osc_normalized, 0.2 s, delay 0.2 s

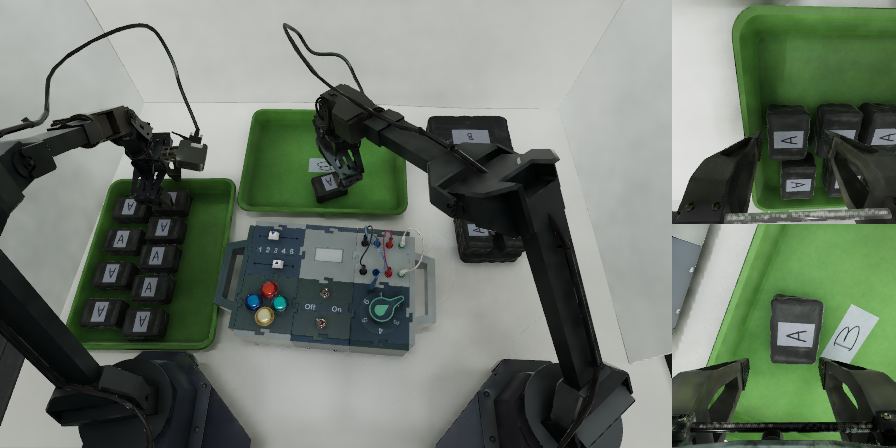R 444 17 77, 0 0 -100, 92 40 0, 61. L 404 360 74, -3 -4 -100, -100 -1 3, 61. Camera -3 0 746, 44 3 -90, 1 -100 -2

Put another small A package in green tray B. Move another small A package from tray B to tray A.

[-0.038, -0.336, 0.034, -0.006, 0.003, 0.356, -1.00, 0.040, -0.349, 0.052, -0.258, -0.002, 0.005, -1.00]
